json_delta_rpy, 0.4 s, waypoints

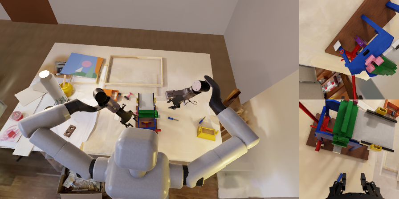R 437 -151 204, 6 55 -83, 92 29 25, 31. L 292 65 205, -16 -64 -75, 71 -60 36, 31. Camera -195 -36 1152, 57 1 -82, 6 -100 3

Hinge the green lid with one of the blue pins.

{"right": {"position": {"x": 25.6, "y": -120.2, "z": -76.1}, "rotation": {"roll": -18.4, "pitch": -6.2, "yaw": 13.2}, "grip": 0.45}}
